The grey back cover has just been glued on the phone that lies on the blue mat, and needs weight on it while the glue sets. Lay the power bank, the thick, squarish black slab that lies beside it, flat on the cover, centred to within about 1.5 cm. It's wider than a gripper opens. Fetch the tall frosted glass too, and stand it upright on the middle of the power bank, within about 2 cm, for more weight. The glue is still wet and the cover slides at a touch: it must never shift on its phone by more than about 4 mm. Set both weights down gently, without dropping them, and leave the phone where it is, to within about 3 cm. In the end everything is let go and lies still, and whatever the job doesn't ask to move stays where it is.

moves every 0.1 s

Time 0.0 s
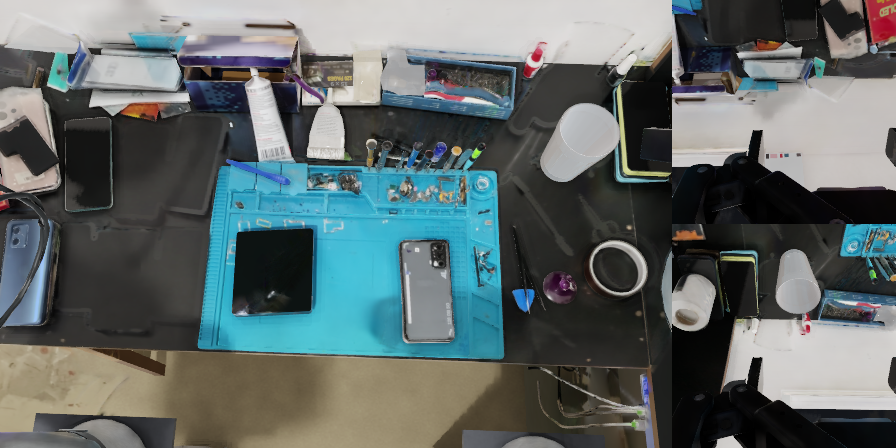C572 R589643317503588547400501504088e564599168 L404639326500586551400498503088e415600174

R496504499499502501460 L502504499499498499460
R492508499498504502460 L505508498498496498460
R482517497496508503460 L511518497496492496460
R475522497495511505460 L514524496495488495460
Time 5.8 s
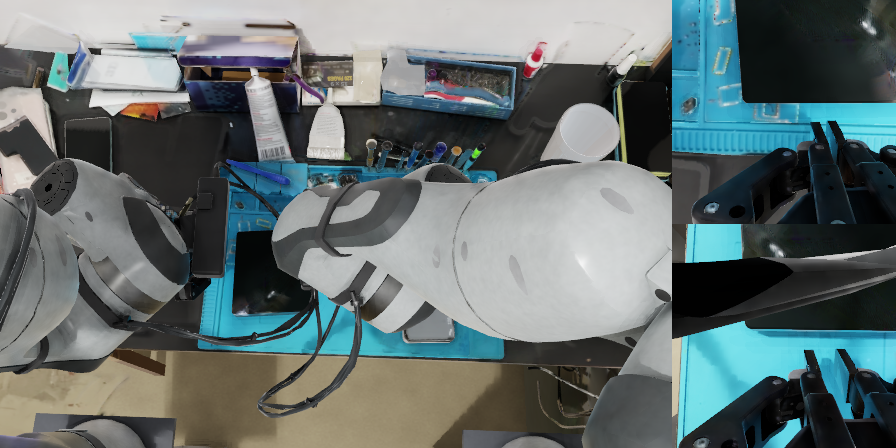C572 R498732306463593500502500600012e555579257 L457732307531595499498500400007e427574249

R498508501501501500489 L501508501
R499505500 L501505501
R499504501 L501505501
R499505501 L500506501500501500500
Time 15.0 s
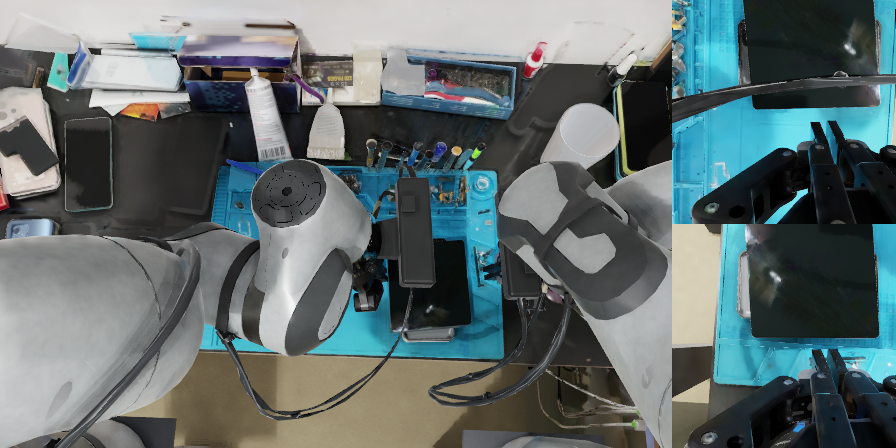C572 R554714301463593501499499600006e558574216 L516714300530595500500500400007e435575247

R503482497 L497483499
R502495498 L499496500
R502498499
hold
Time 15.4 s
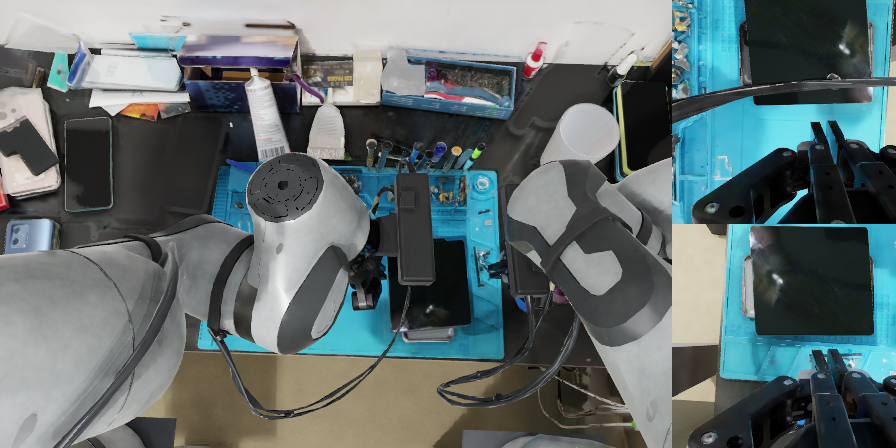C572 R555711300464593500499499600006e556575211 L515711300530595500500500400007e432574243

hold
hold
R503495503500500498534 L495494500
R506491507500500496534 L490489499
R513481516500500491531 L477476498
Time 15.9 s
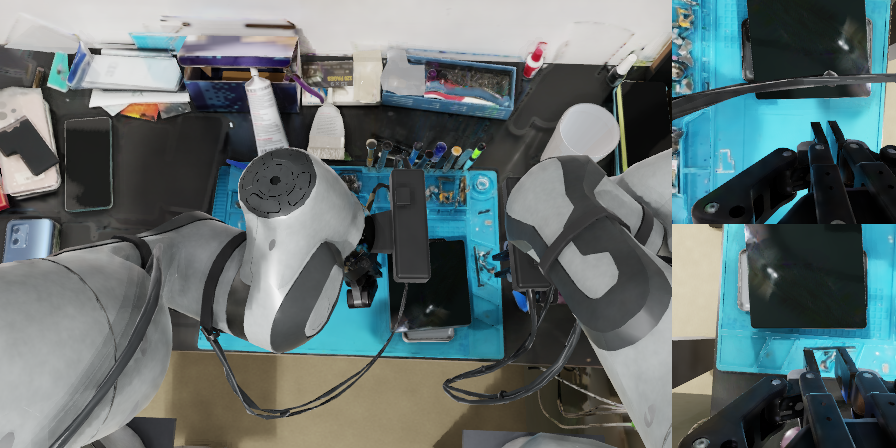C572 R557709302468595501499499600023e555576210 L513708300530596500500500400007e429573239

R519475522500500488522 L469467497
R522476524500500487513 L468466498
R520482522499500489500 L472471497
R520486521499501489500 L476476498
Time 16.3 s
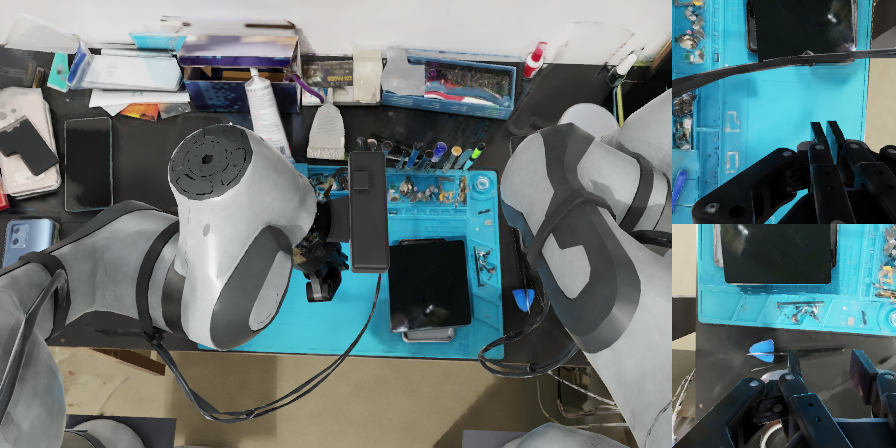C572 R566700312484599500499499600040e551576211 L501695300530595500501500400007e418573222

R512490516499501493500 L483483499
R513494517501500495500 L482482499
R517497521503500497500 L479481499
R522497527504500496500 L473473499
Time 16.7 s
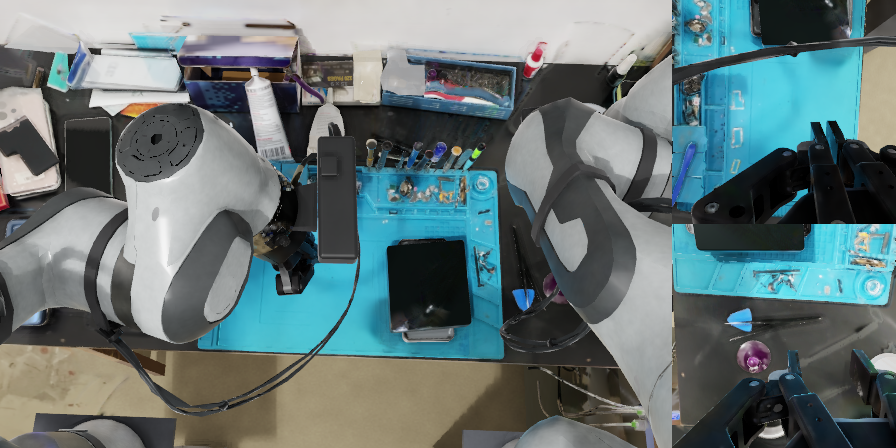C572 R573697319492600503499497600040e551575216 L493687300530595500501500400007e412576212

R514498519 L482480497
R514501519502500498500 L484484498
R517502523503500498500 L482483500
R522504528504500497500 L477476500
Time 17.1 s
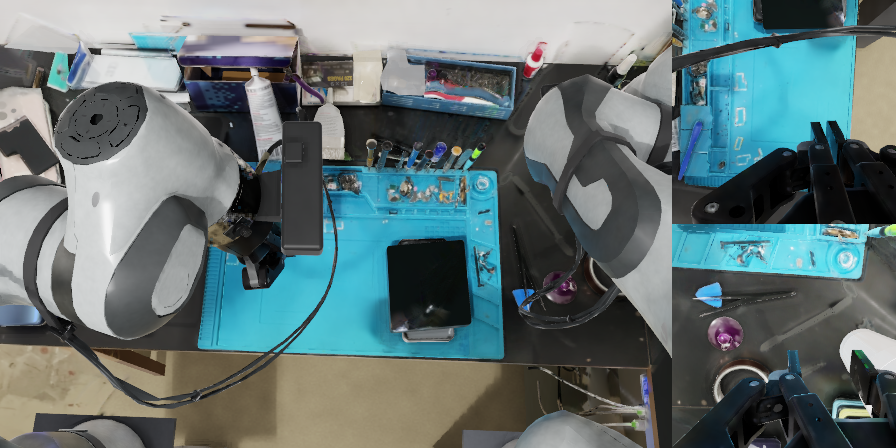C572 R581697328495600507499493600040e554574223 L485679300530595500501500400007e407579203

R514504518 L486483498
R509502514502500498500 L493493499e502505490
R509501513 L497497500e505502495
R511502516502500498500 L496495500
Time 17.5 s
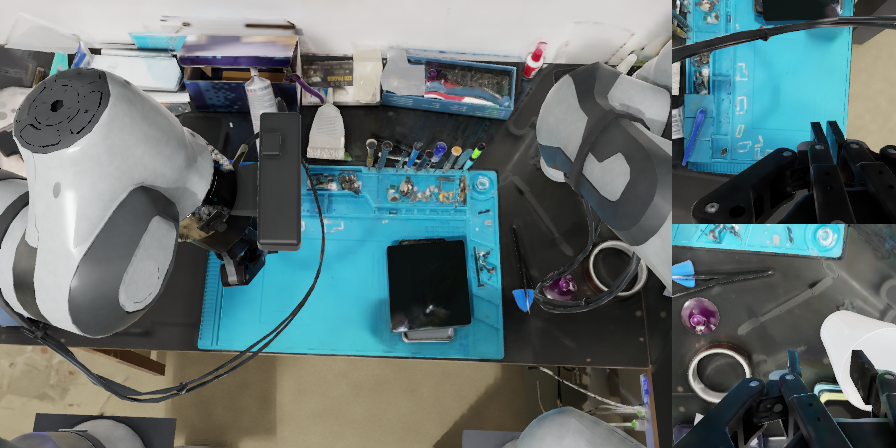C572 R586698334498600509499491600040e558573230 L481675300529596500501500400007e406582198

R510504513 L497495499
R506502510502500499500 L498497500
R504501507 L497498500
R503501505 L498498500
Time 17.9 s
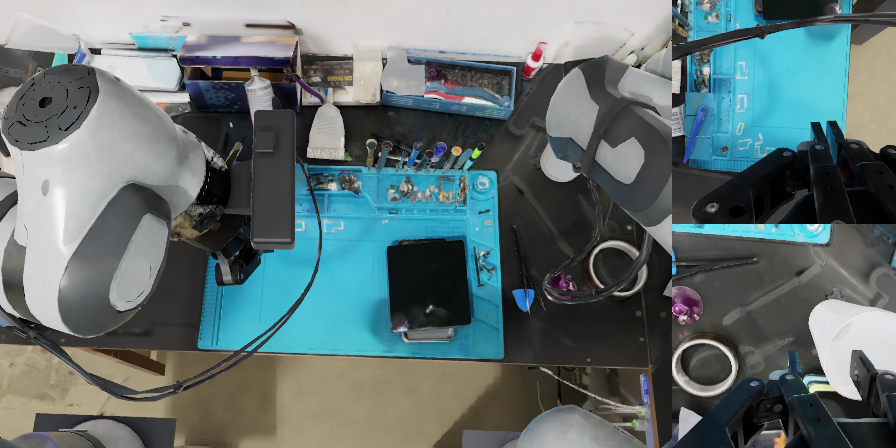C572 R589698338499599511499489599040e560573233 L480674299530596500501500400007e406583197

R502501504
R503501506501500499500
R504501507
R504502507
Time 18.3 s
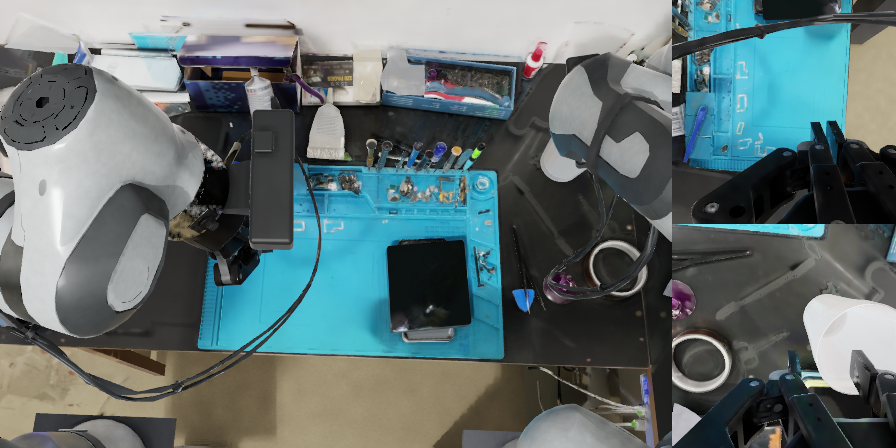C572 R590698339499599512499488599040e561573235 L480673299530596500501500400007e406583196

R502501504
R500501502
hold
hold
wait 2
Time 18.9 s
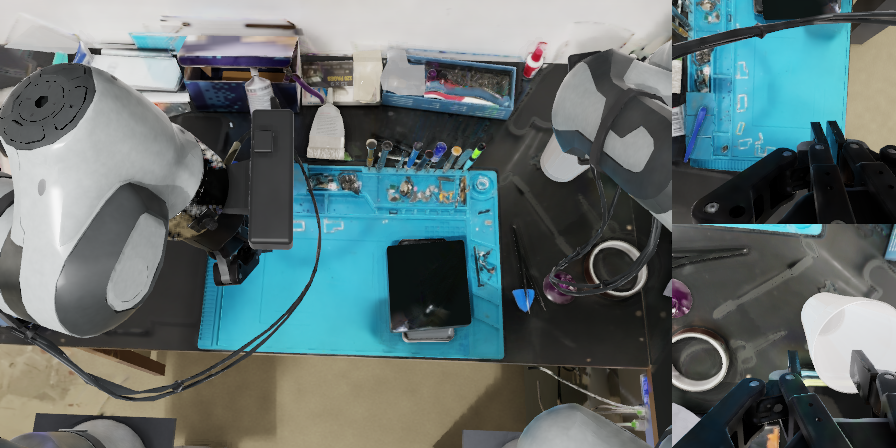C572 R591699340499599512499488599040e562573236 L480673299530595500500500400007e406583196

R500506500501500499488
R500512500501500500488
R500518501500500500491
R500517502
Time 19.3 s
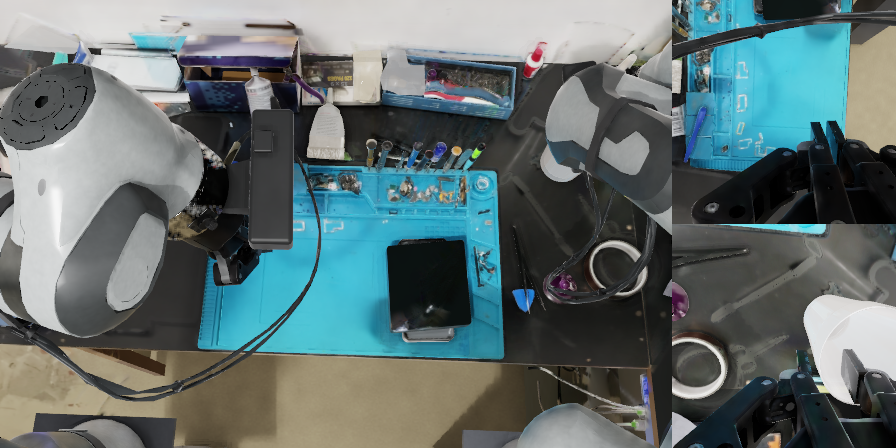C572 R591704340500599512498488599028e564573239 L480673299530595500500500400007e406583196

R500514502
R500511501
R500509501
R500506501
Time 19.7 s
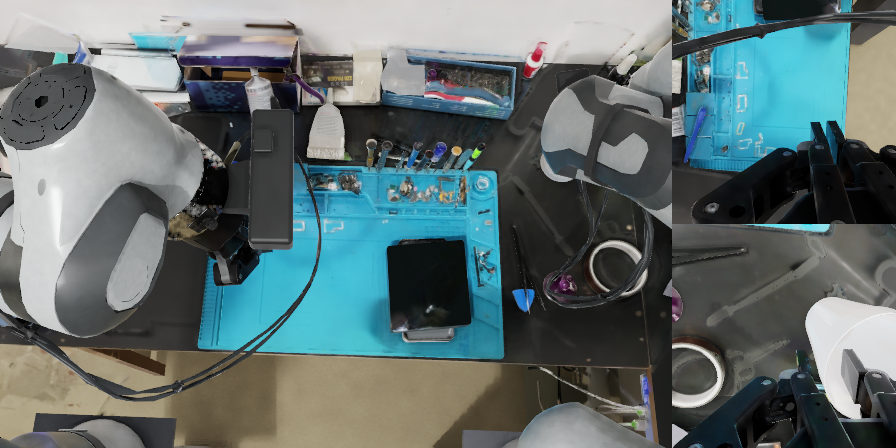C572 R591708340500599512498488599028e567573243 L480673299530595500500500400007e406583196

R500505501
R500505500
R500508500
R500508501
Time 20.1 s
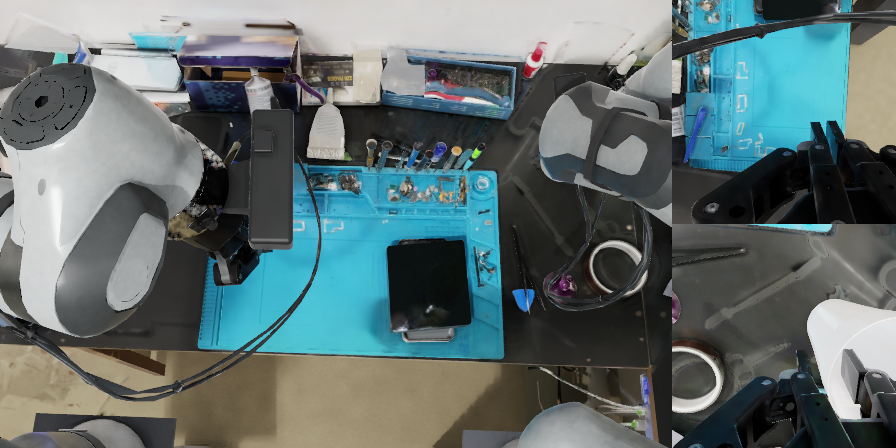C572 R591710340500599512498488599028e569573244 L480673299530595500500500400007e406583196

R500504501
hold
hold
hold
hold
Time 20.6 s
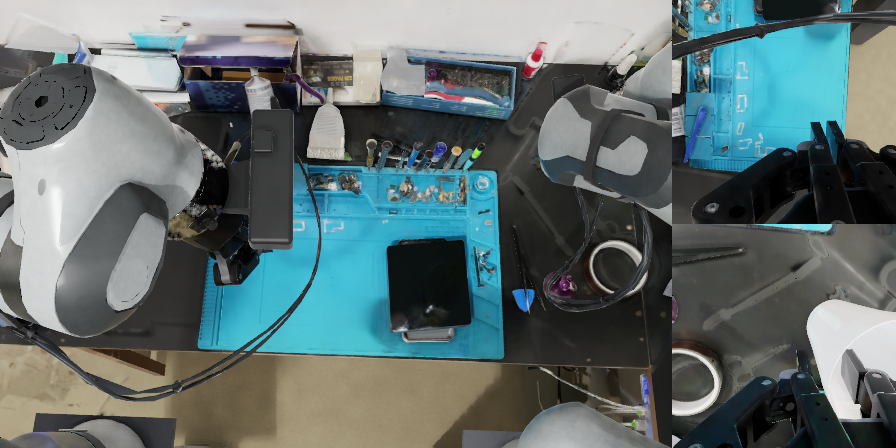C572 R591711341500599512498488599028e569574245 L480673299530595500500500400007e406583196

R500500500500500500472
R500500500500500500472
R500500500500500500475
R500500500500500500485
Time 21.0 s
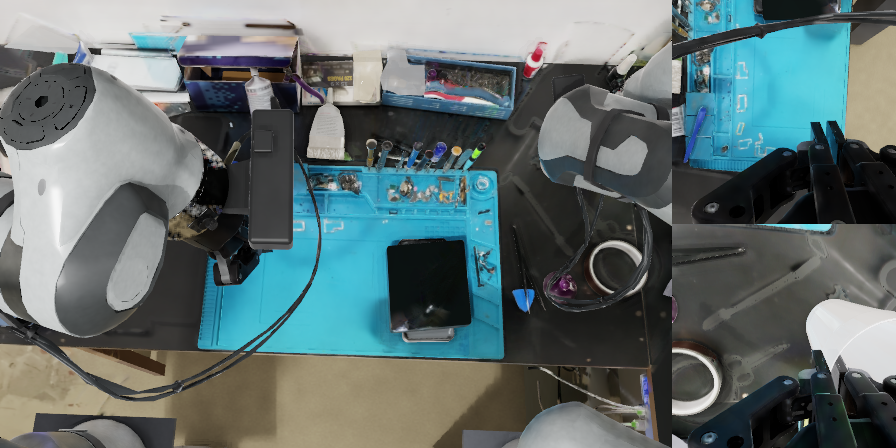C572 R591711341500599512498488599006e569574245 L480673299530595500500500400007e406583196

R500500499500500500495
R500501499500500500495
R500501499500500500495
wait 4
R500493500
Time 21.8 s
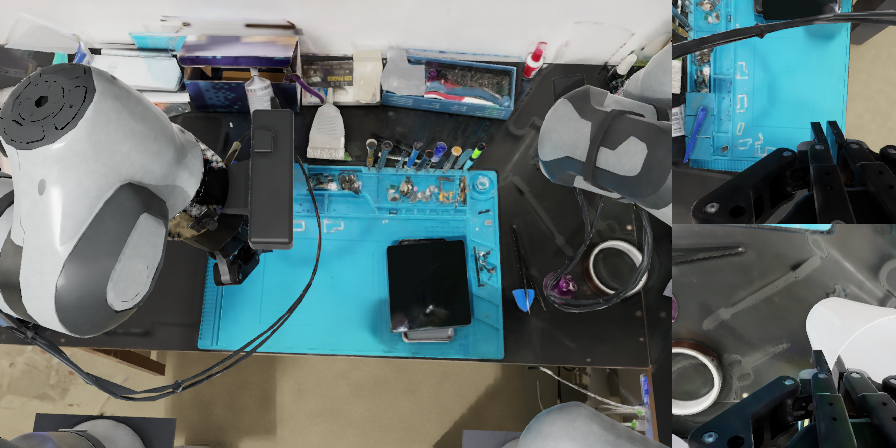C572 R591711341500599512499488599005e569573244 L480673299530595500500500400007e406583196

R500487500
R497471498
R494459498
R492465496
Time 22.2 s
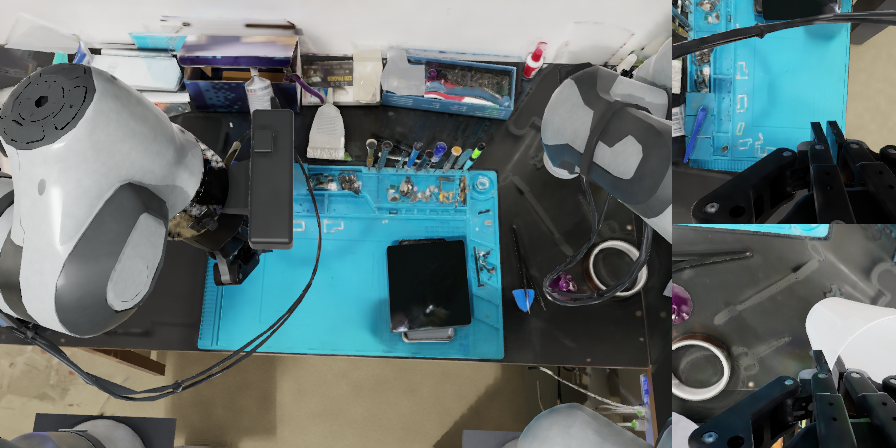C572 R589701339500599512499488599005e563573237 L480673299530595500500500400007e406583196

R493477496
R497493499
R500495502
R500495503
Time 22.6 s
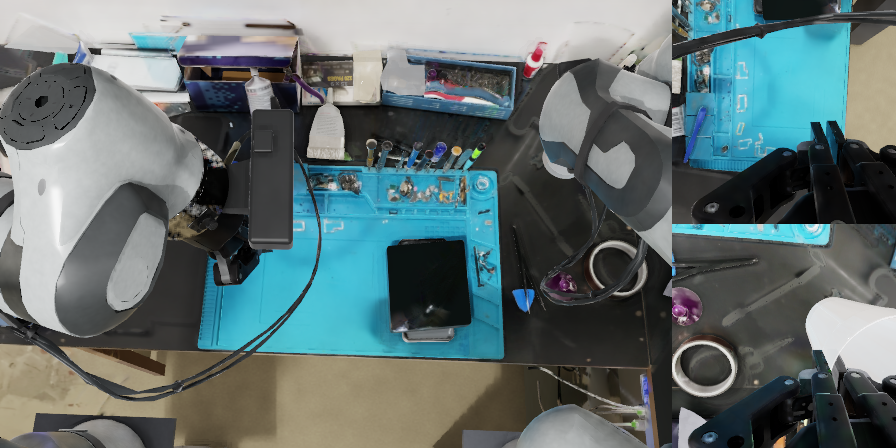C572 R588698337500599512499488599005e559573233 L480673299530595500500500400007e406583196

R500496503
R500496503
R500496503
R500496503
R500498501
hold
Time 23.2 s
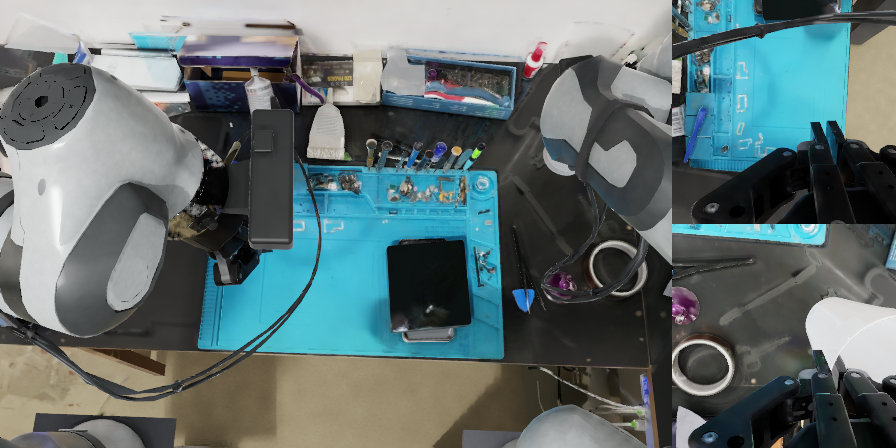C572 R588697338500599512498488599005e559573232 L480673299530595500500500400007e406583196

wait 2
R497500497
R494500494
R485500486
R480500480
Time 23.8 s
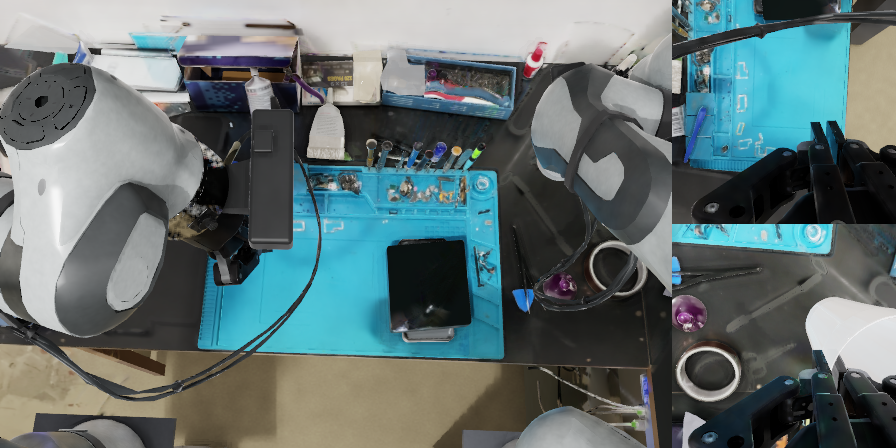C572 R584697335499599512498488599005e557573228 L480673299530595500500500400007e406583196

R475500475
R474500474
R477500478
R478500478
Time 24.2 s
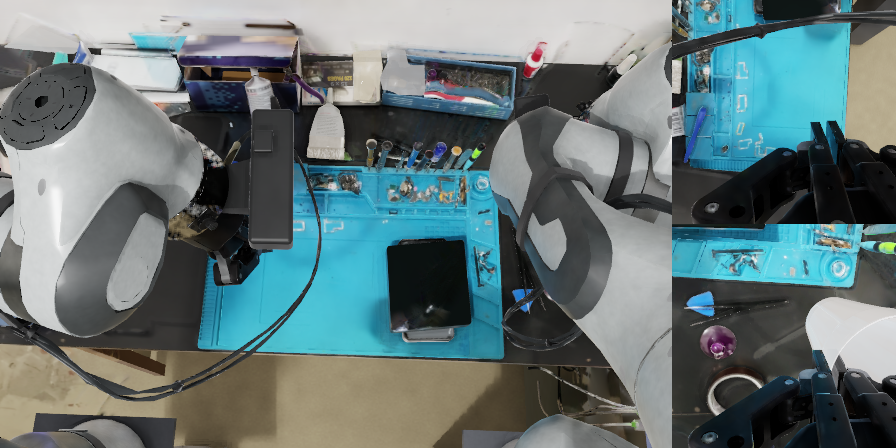C572 R573697326500599512498488599005e550575216 L480673299530595500500500400007e406583196

R477500477
R477500477
R476500476
R477501476
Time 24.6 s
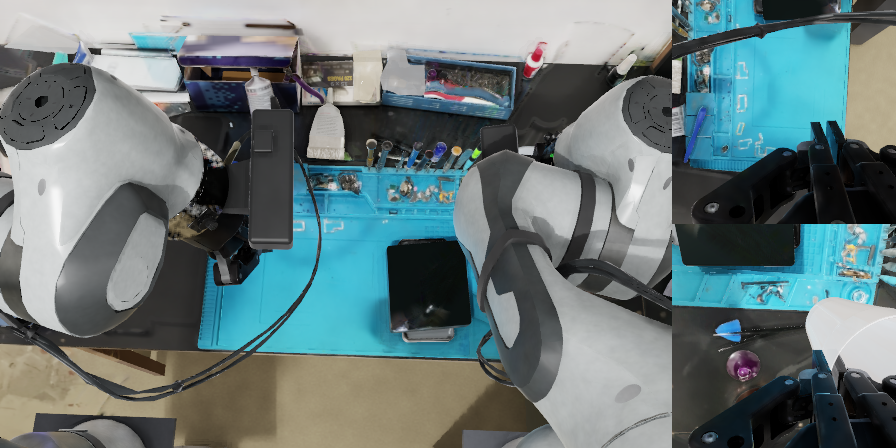C572 R563697316499599512498488599005e547580204 L480673299530595500500500400007e406583196

R477501477
R477500477
R477500476
R478500477
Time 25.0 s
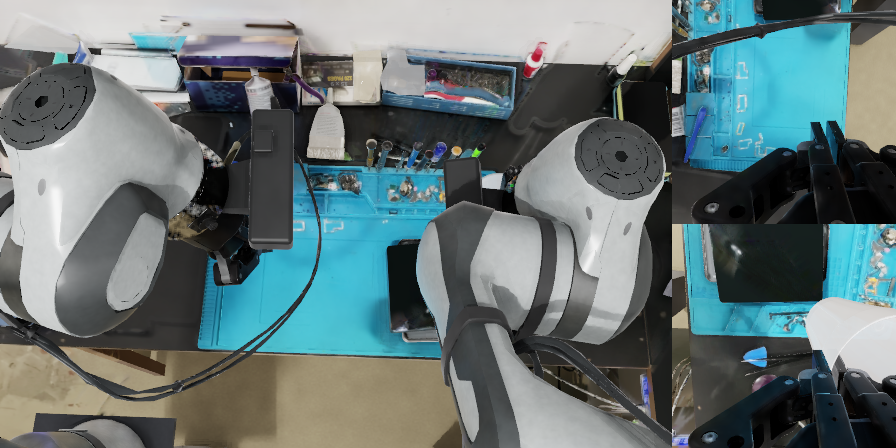C572 R553697307499599512498488599005e547586190 L480673299530595500500500400007e406583196

R477500477
R477501477
R478501478e505521471
R480500480e505521473
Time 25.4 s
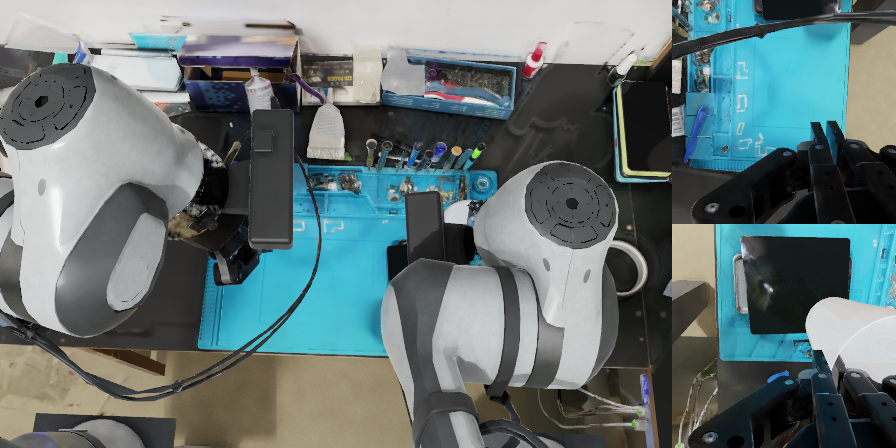C572 R543697298499599512498488599005e550593178 L480673299530595500500500400007e406583196

R484500483
R486501485
R490501489
R493503492
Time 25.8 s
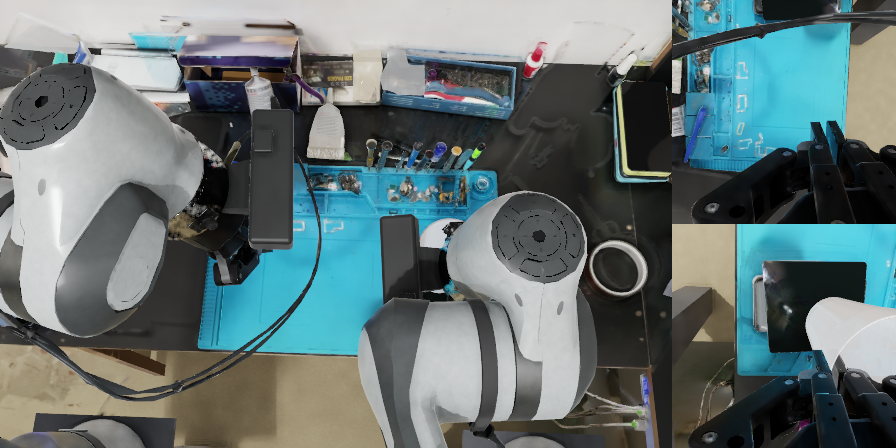C572 R537697293499599512498488599005e553598171 L480673299530595500500500400007e406583196

R494504494
R495505495e495507495
R496504496e494508494
R500505499
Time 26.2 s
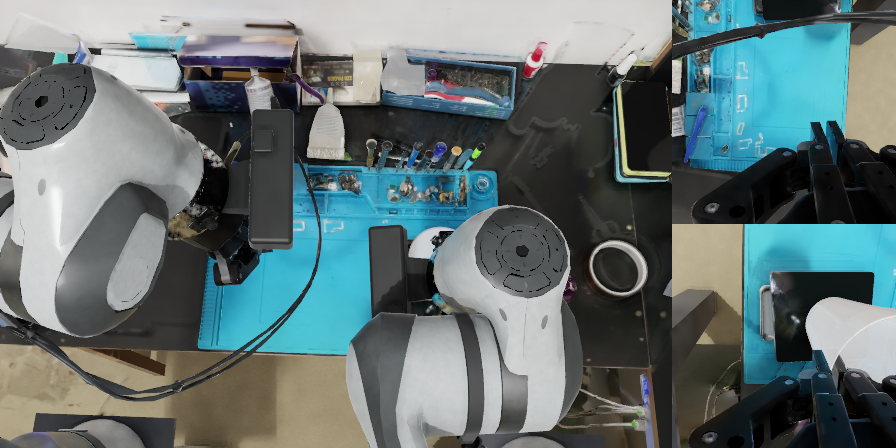C572 R534699291499599512498488599005e552601169 L480673299530595500500500400007e406583196

R502506500
R502507502
R501507502
R501504502
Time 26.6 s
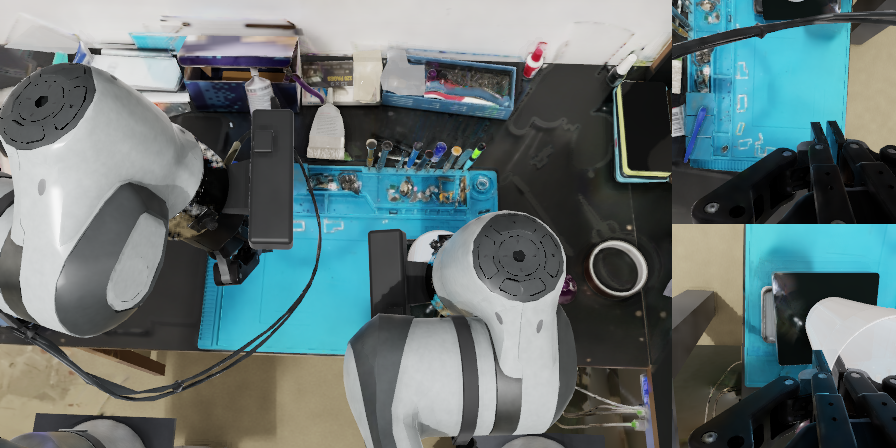C572 R534701291499599512498488599005e551601169 L480673299530595500500500400007e406583196

R502501502
R502501500
hold
hold
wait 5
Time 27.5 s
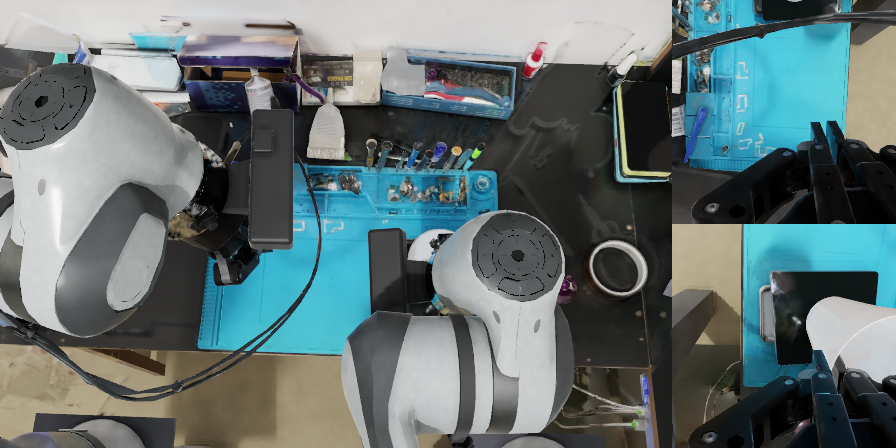C572 R534701291500599513498487599005e549602169 L480673299530595500500500400007e406583196

R501501500500500500527
R501500500500500500527
R500500500500500500525
R499499500500500500516e503497502
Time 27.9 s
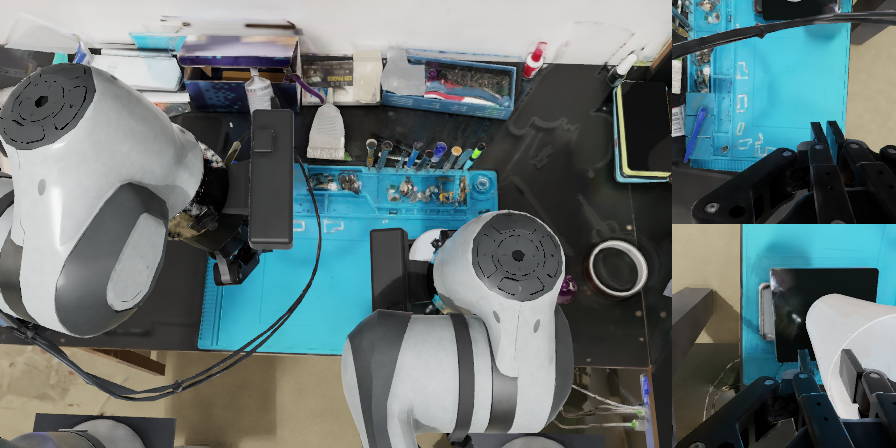C572 R535701291500599513499487599029e548603169 L480673299530595500500500400007e406583196

R499500499500500500507e503496502
R499500500
Re501497502
hold
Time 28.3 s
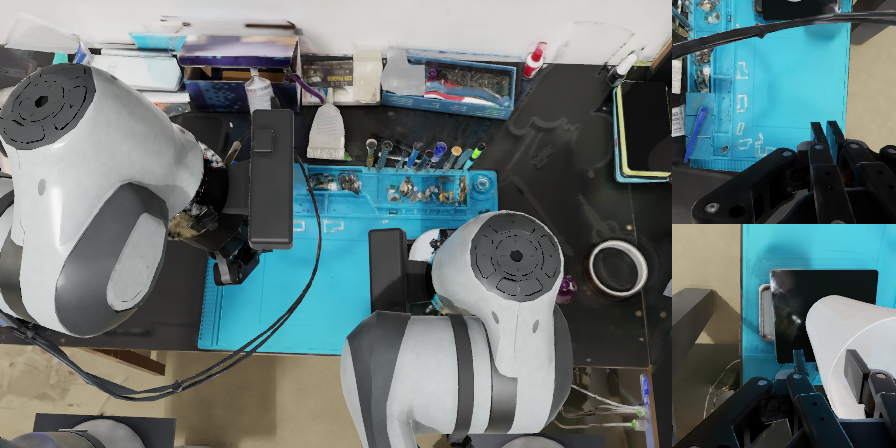C572 R535701291500599513499487599032e549602169 L480673299530595500500500400007e406583196

hold
hold
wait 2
R500495499
R500490498
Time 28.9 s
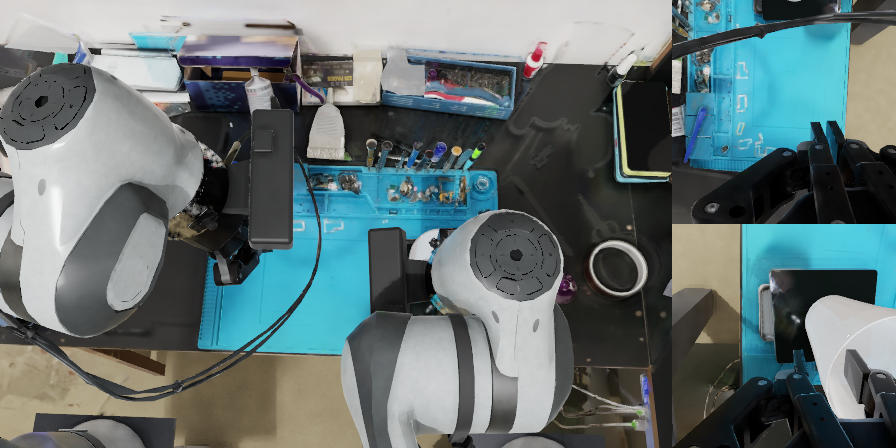C572 R534700291500599513499487599032e549603168 L480673299530595500500500400007e406583196

R501476496
R501465495
R506457493e496531480
R511456493e492527485
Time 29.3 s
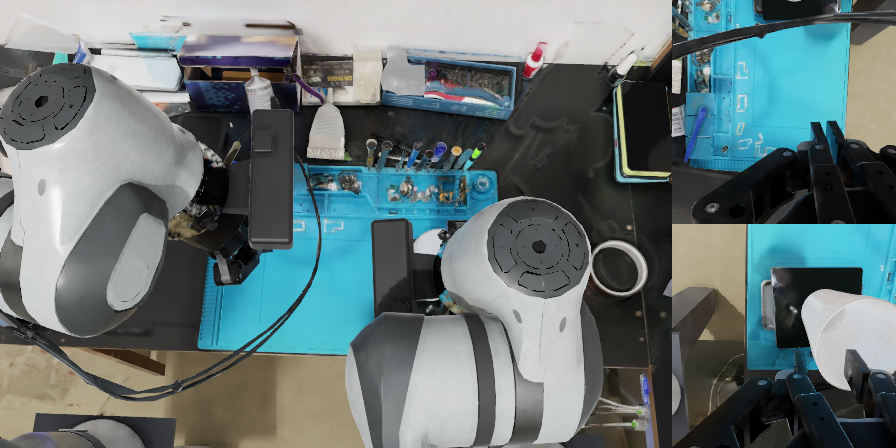C572 R535686289500599513499487599032e550611162 L480673299530595500500500400007e406583196

R524458495
R531460497
R536463496
R536463496
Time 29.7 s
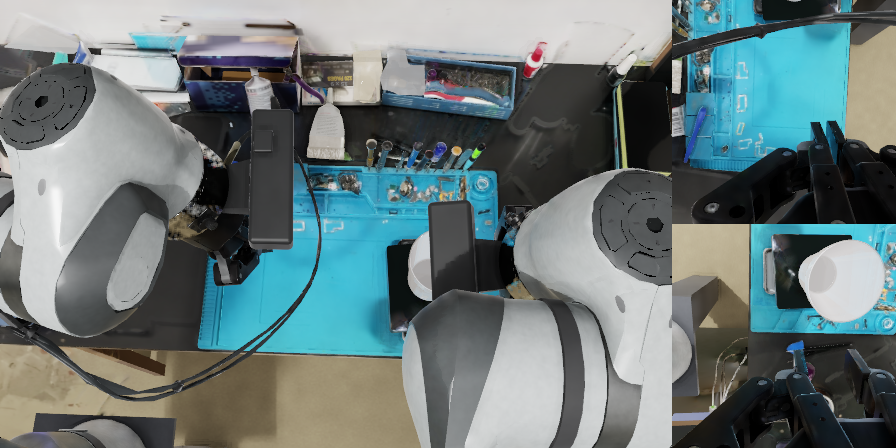C572 R548670288500599513499487599032e546617160 L480673299530595500500500400007e406583196

R532466496e483504504
R528470496e483499506
R520480497
R513487497
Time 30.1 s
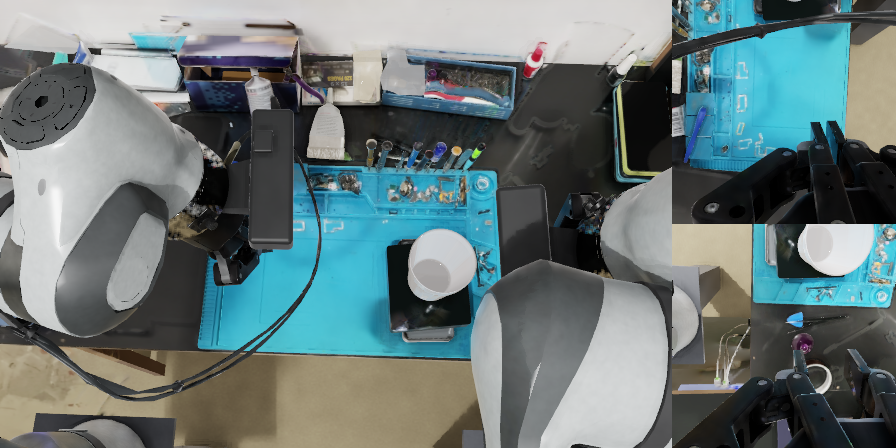C572 R558659286500599513499487599032e541617162 L480673299530595500500500400007e406583196

R504496498
hold
hold
hold
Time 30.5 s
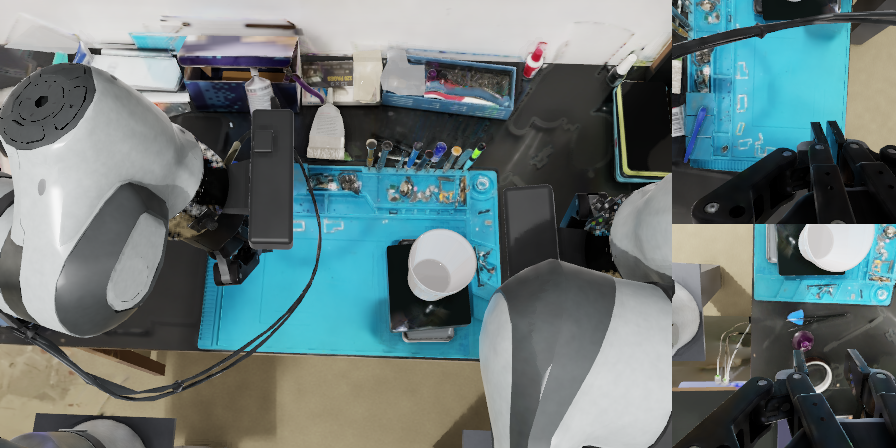C572 R559659286500599513499487599032e542617162 L480673299530595500500500400007e406583196

hold
hold
hold
hold
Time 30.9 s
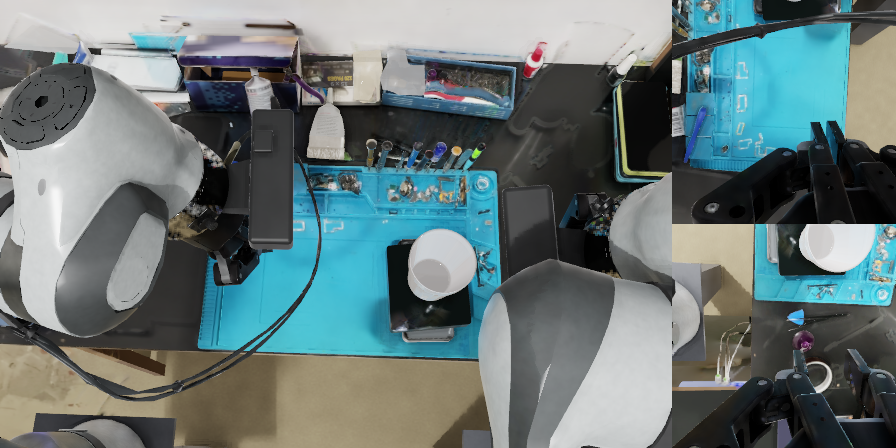C572 R558659286500599513499487599032e542617162 L480673299530595500500500400007e406583196

hold
hold
hold
hold
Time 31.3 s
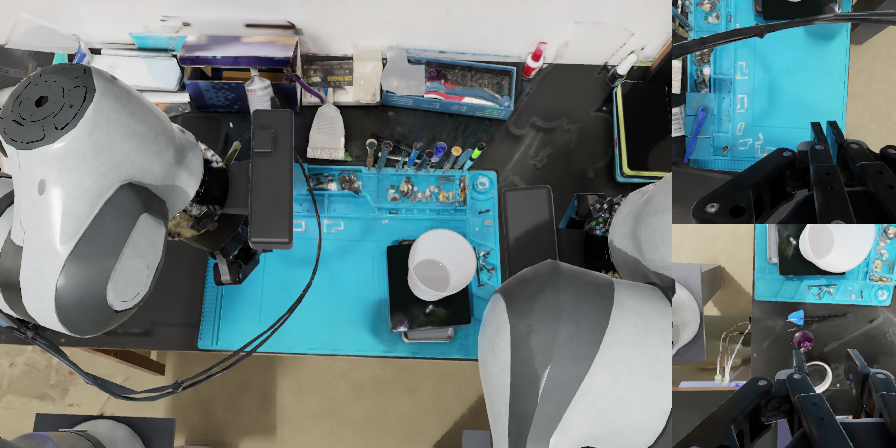C572 R558659286500599513499487599032e542617162 L480673299530595500500500400007e406583196

hold
hold
hold
hold
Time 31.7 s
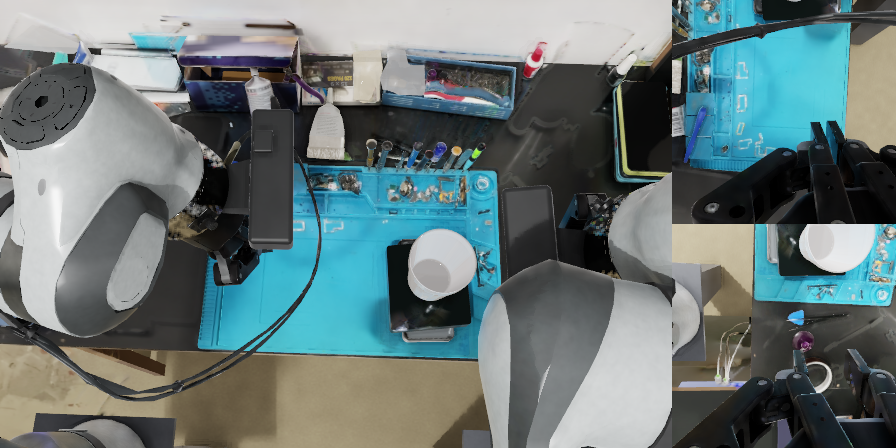C572 R558659286500599513499487599032e542617162 L480673299530595500500500400007e406583196

done
